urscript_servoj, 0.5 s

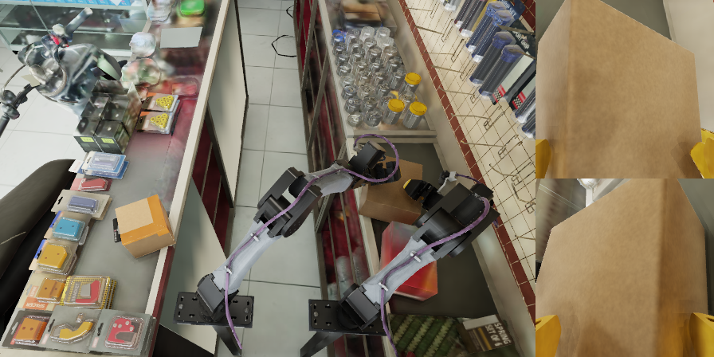R joints -49 123 74 -17 -56 -13, 390 -421 38, 78 37 -51, -5 -76 -64, 76. L joints -46 139 108 -7 8 -50, 427 -305 60, 42 -66 -62, -18 -73 66, 93. Camera -178 43 926, 55 1 -83, 5 -100 2
servoj([-0.8552, 2.1550, 1.2954, -0.2923, -0.9800, -0.2336]) # right
rq_move(46) # right
servoj([-0.8105, 2.4312, 1.8815, -0.1283, 0.1454, -0.8744]) # left
rq_move(1) # left

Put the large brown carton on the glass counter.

servoj([-0.8605, 2.1743, 1.2971, -0.2707, -1.0340, -0.2426]) # right
rq_move(47) # right
servoj([-0.7789, 2.4433, 1.8295, -0.1096, 0.1678, -0.8513]) # left
